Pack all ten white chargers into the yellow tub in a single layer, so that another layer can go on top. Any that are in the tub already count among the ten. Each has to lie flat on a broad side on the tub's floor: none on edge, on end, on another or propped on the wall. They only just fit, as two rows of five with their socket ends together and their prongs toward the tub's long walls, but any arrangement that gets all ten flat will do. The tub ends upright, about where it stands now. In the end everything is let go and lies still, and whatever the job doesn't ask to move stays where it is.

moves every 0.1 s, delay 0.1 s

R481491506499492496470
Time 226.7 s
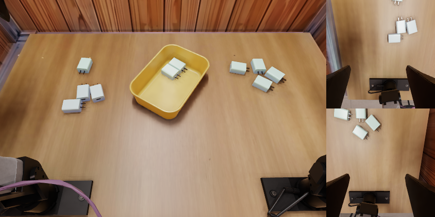C559 R596555340499587549600499504087 L418554333499589546600500503087

R463483511499483491470
R445482521501472486483
R439486526502467483500
R436491529505464481500
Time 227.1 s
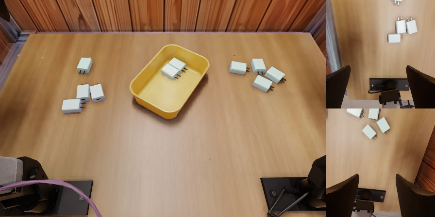C559 R578552343494589546594490532057 L418554333499589546600500503087

R435493532508462481500
R435493531510460481500
R434492531511459482500
R434502530512457482500
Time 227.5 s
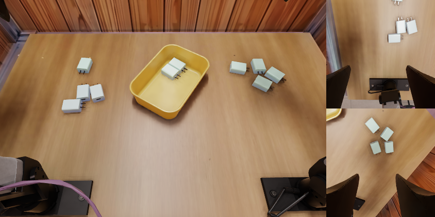C559 R554552351489587547568472568057 L418554333499589546600500503087

R434513528512455481500
R437524525509454480500
R439533522505453477500
R441541522502451477500
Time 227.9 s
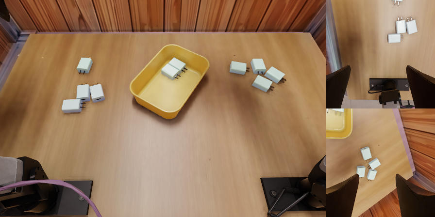C559 R532558359479584550524455586057 L418554333499589546600500503087

R441544521500449478500
R449553517496448478500
R453558514494448479500
R464569508490448480500
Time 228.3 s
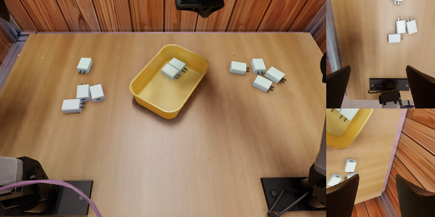C559 R519578365482592533469462587057 L418554333499589546600500503087

R471578503487449480500
R478578500486453484500
R482579498485457486500
R485562497488470492500
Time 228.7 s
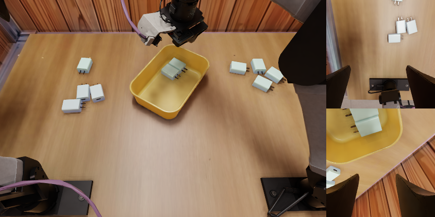C559 R516602365491599512428486568057 L418554333499589546600500503087

R488546498492481496500
R492530500496492499500
R497523500497498498500
R498518499497499499500
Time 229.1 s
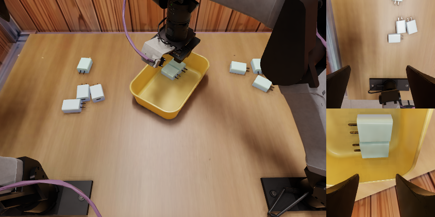C559 R514612366495600505419492558057 L418554333499589546600500503087

R498514499
R498510499
R498509499
R498509499
